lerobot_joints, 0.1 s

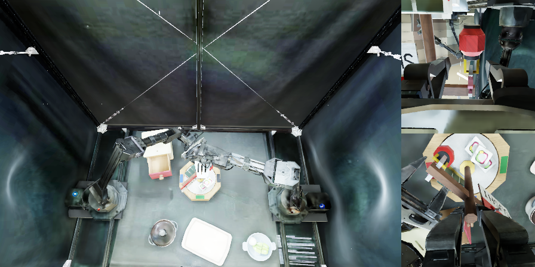R joints -15 21 -29 1 96 168, 116 -13 238, 0 1 -100, -100 2 0, 15. L joints 43 43 -8 -87 88 123, 179 -34 150, -75 -66 -5, 67 -75 -2, 49. Camera -206 -10 1247, 44 0 -90, 2 -100 1
{"right_j1.pos": -15.0, "right_j2.pos": 21.0, "right_j3.pos": -28.8, "right_j4.pos": 0.6, "right_j5.pos": 96.3, "right_j6.pos": 167.5, "right_grip.pos": 23, "left_j1.pos": 43.1, "left_j2.pos": 42.8, "left_j3.pos": -8.1, "left_j4.pos": -87.4, "left_j5.pos": 87.8, "left_j6.pos": 123.4, "left_grip.pos": 77}

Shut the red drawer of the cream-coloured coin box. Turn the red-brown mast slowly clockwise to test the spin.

{"right_j1.pos": -14.9, "right_j2.pos": 21.4, "right_j3.pos": -29.1, "right_j4.pos": 0.5, "right_j5.pos": 96.6, "right_j6.pos": 167.6, "right_grip.pos": 0, "left_j1.pos": 46.6, "left_j2.pos": 37.0, "left_j3.pos": -4.4, "left_j4.pos": -81.5, "left_j5.pos": 88.3, "left_j6.pos": 119.9, "left_grip.pos": 89}
